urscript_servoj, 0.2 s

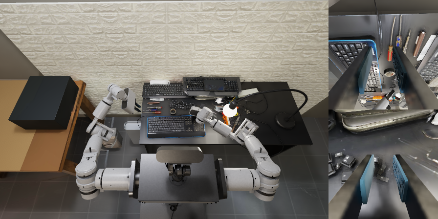R joints -41 83 27 -75 -1 80 73, 610 -240 34, 71 -21 -67, -28 -96 0, 23. L joints -141 -79 128 -80 -54 97 -131, 539 253 138, 7 -38 -92, 100 -1 8, 26. Camera -113 38 1283, 49 2 -87, 1 -100 -2
servoj([-0.7217, 1.4477, 0.4793, -1.3162, -0.0139, 1.4043, 1.2786]) # right
rq_move(193) # right
servoj([-2.4531, -1.3778, 2.2346, -1.3924, -0.9413, 1.6929, -2.2871]) # left
rq_move(185) # left

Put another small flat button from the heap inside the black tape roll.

servoj([-0.7310, 1.4578, 0.4770, -1.2850, -0.0262, 1.3772, 1.2816]) # right
rq_move(186) # left
